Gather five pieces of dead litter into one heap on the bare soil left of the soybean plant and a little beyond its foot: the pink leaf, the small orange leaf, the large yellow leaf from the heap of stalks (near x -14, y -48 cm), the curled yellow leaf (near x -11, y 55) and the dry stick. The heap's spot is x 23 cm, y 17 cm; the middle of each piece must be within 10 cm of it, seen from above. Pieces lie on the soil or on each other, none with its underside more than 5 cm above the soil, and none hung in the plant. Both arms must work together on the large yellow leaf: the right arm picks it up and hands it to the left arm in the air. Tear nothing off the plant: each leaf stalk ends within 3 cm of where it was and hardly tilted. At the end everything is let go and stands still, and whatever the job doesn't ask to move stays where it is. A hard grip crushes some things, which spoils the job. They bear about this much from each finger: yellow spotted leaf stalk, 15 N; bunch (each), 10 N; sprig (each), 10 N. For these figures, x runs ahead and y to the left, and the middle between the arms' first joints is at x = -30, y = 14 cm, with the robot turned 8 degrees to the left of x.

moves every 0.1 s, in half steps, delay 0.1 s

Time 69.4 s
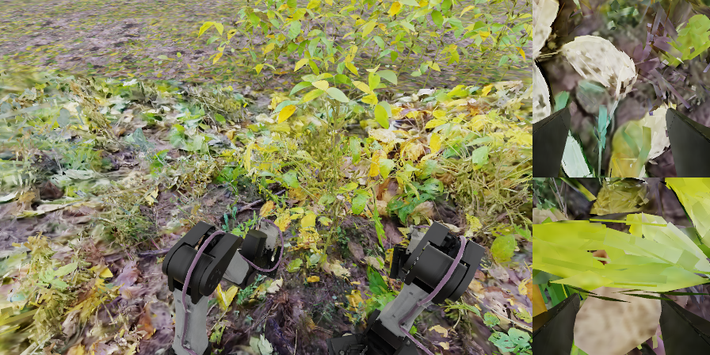C544 R611725371517571568597500475058 L505726375535564568590497457071

L577522411508450501500
L583530442508450503500
L589546465504452506500
L582550500504458506500
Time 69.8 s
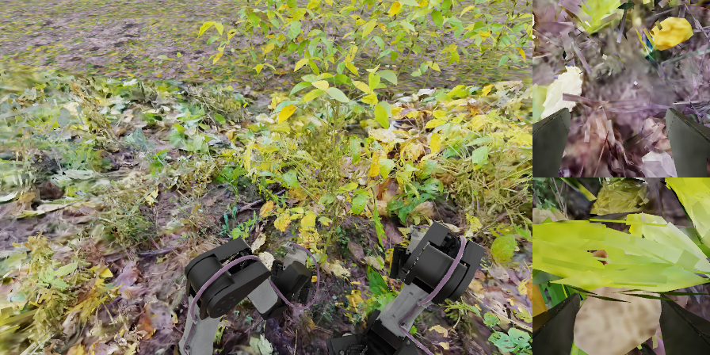C544 R611725371517571568597500475058 L525729360526564572595498468071

L575546522506466504500
L550542530506474504500
L530542528504480506500
L505538516501486508500
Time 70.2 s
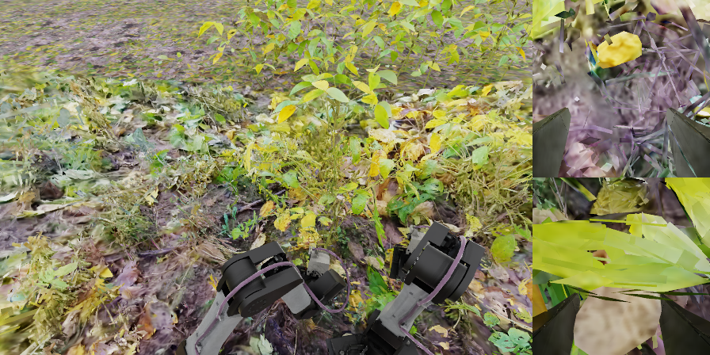C544 R611725371517571568597500475058 L539733363519563575597497478071

L491532507501490508500
L482530503501492510500
L480530502501494512500
L480530502501494512500
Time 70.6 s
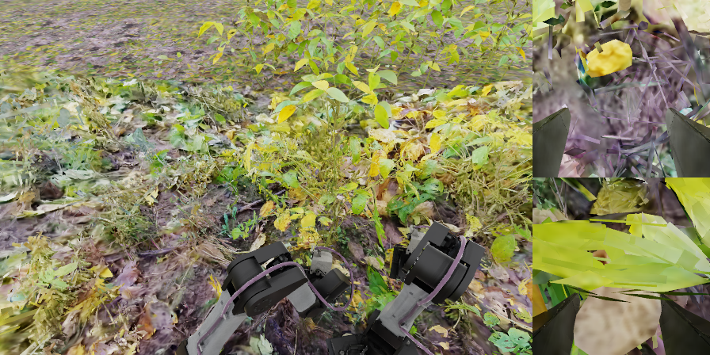C544 R611725371517571568597500475058 L540733363519563575598495480071

L480530502501494512500
L484524501501496510500
L490512501502496506500
L498504502
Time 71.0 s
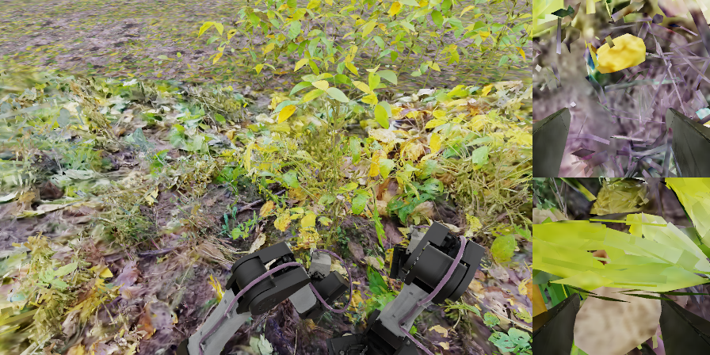C544 R611725371517571568597500475058 L538737363514563576598500482071

hold
hold
hold
hold
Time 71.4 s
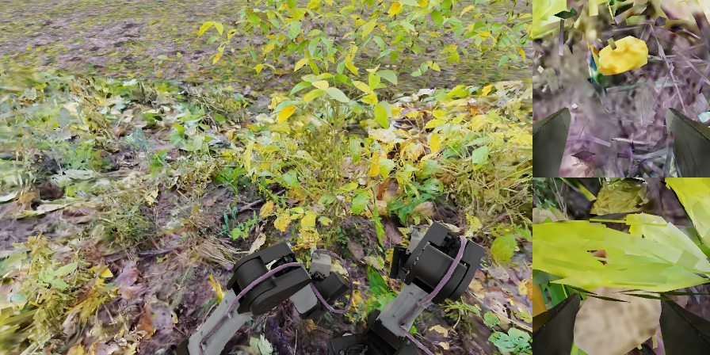C544 R611725371517571568597500475058 L538737364513563577598501483071

L501514508
L504526520500496500500
L502526520
L506522525500496498500
L506518533502494496500
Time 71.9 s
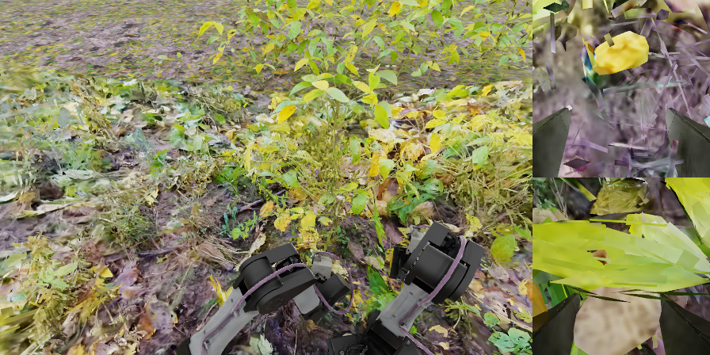C544 R611725371517571568597500475058 L539742364512564576598503483071

L505518536502492496500
L500518532502494498500
L498516530502494498500
L498516530502494498500
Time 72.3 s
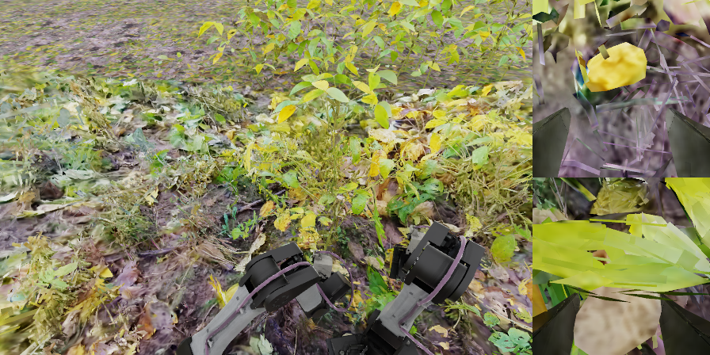C544 R611725371517571568597500475058 L540745368510564576599502485071

L500516530502494498500
L500516530502494498500
L494518526
L491522519
